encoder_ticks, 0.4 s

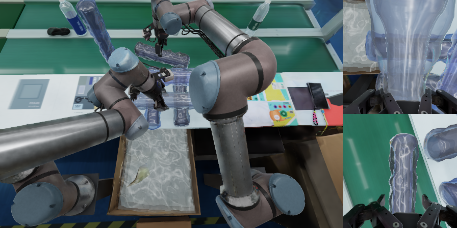R joints 108 -36 50 -103 -90 -51, 738 4 67, 1 0 -100, -94 34 -1, 87. L joints 37 -80 122 -153 -105 35, 382 -11 119, 0 -42 -91, 100 0 0, 63. Camera 76 -8 743, 36 -4 -93, -3 -100 3
3282,1636,2615,871,1021,1468,87,2470,1139,3441,311,857,2451,63

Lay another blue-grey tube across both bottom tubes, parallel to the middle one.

3283,1656,2644,823,1021,1475,87,2470,1155,3450,287,857,2451,23
